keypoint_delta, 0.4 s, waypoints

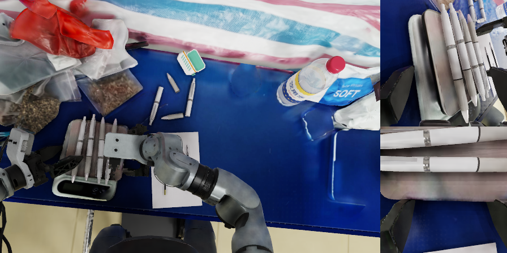R -40 843 80, -46 89 3, 11 2 99, 76. L -168 813 72, 75 48 46, 64 -70 -31, 82. Camera 856, 12 98 17, 99 -12 0

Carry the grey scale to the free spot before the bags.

R496499496502501504498499496 L492501495500502501499504495
